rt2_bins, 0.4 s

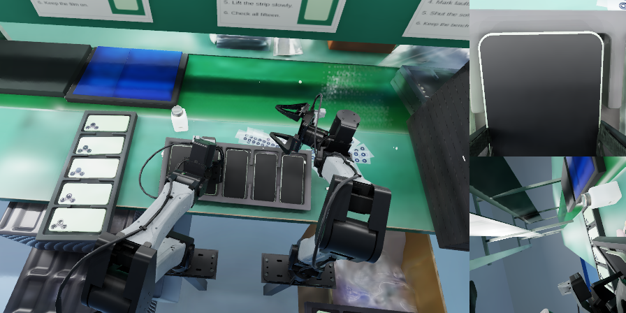R 359 -81 220, 45 89 -6, -22 4 -98, 98. L 278 123 78, 64 -2 -76, -2 -100 1, 70. Camera -126 16 832, 51 2 -86, 7 -100 1

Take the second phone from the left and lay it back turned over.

0 128 128 128 128 128 128 0 128 127 126 129 131 128 100
